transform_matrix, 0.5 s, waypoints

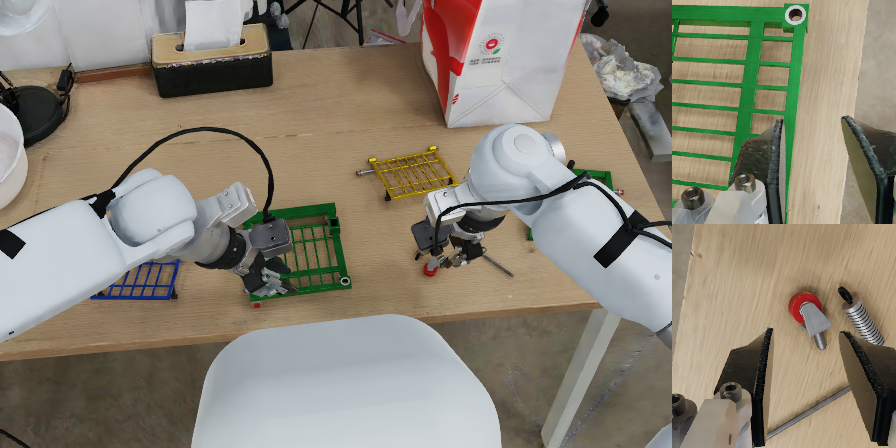R 543 -229 87, 28 13 -95, 92 23 31, 29. L 521 7 96, 18 -52 -84, -98 -19 -9, 26. Camera -122 22 1037, 62 -8 -78, -13 -99 0
right matrix: -0.255 0.925 0.283 0.543 0.965 0.226 0.133 -0.229 0.059 0.306 -0.950 0.087; gripper: 0.029
left matrix: 0.115 -0.977 0.178 0.521 -0.832 -0.192 -0.520 0.007 0.542 -0.088 -0.836 0.096; gripper: 0.026

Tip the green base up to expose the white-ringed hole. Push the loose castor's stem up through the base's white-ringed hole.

right matrix: -0.459 0.877 0.140 0.568 0.880 0.470 -0.064 -0.228 -0.122 0.094 -0.988 0.086
left matrix: 0.018 -1.000 0.004 0.538 -0.890 -0.018 -0.456 -0.026 0.456 0.004 -0.890 0.097
